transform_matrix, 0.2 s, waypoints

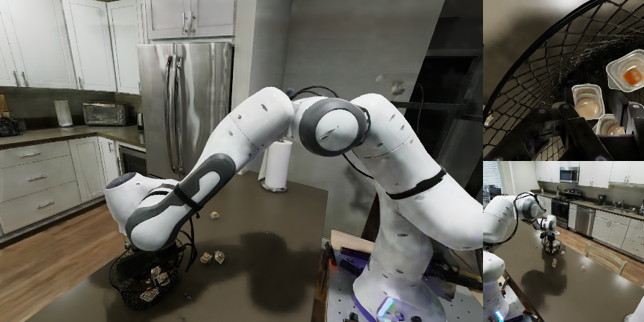R 594 258 24, -15 -14 -98, 62 76 -20, 42. Camera 226 562 575, 39 -86 -34, -90 -44 8
matrix: -0.771 0.618 -0.150 0.594 0.636 0.759 -0.140 0.258 0.027 -0.203 -0.979 0.024; gripper: 0.042

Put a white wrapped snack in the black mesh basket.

matrix: -0.773 0.618 -0.142 0.593 0.634 0.760 -0.142 0.259 0.020 -0.200 -0.980 0.030; gripper: 0.041
